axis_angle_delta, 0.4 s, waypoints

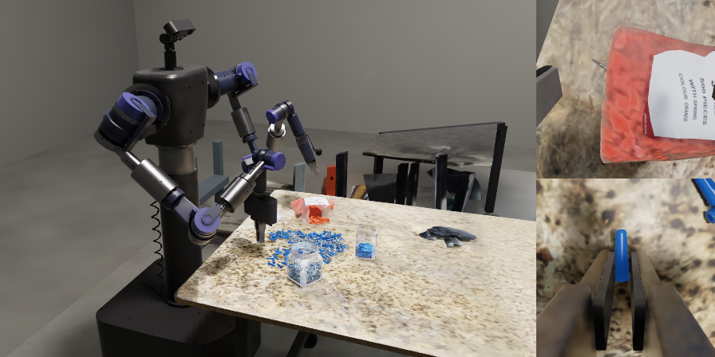R 346 -130 40, 1 0 -100, 84 -54 1, 8. L 434 309 154, 38 14 -91, 35 -94 0, 86. Camera 937 -1677 874, -32 88 -34, 94 34 0

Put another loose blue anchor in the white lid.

right position: -0.2 13.7 1.2; rotation: 0.21 0.00 0.98 16.1; gripper: 0.0
left position: 0.0 0.0 0.0; gripper: 8.6
